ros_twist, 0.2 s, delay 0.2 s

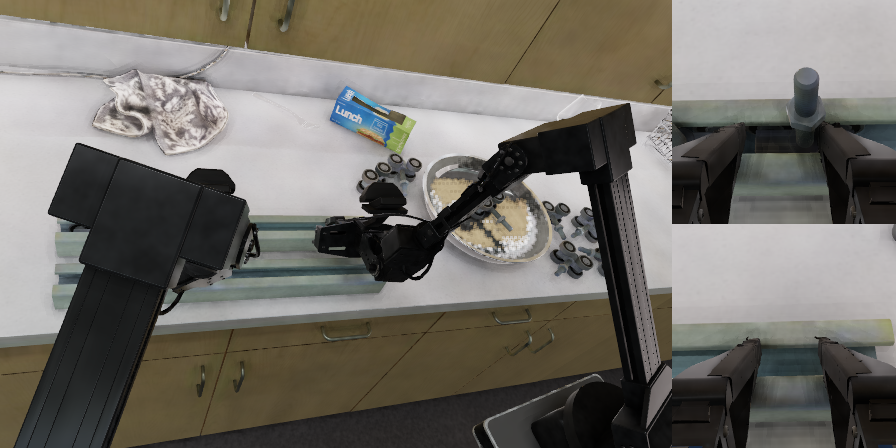R 486 -225 50, 83 -13 -54, -15 -99 0, 33. L 521 33 54, 80 -13 -58, -17 -99 -2, 40. Camera 29 193 710, 51 -46 -73, -37 -88 30

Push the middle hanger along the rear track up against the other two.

right_twist: {linear: {x: -0.005, y: -0.001, z: 0.091}, angular: {x: -0.03, y: 0.01, z: 0.02}}
right_gripper: {position: 0.034}
left_twist: {linear: {x: -0.074, y: -0.006, z: 0.033}, angular: {x: -0.01, y: 0.01, z: 0.03}}
left_gripper: {position: 0.040}
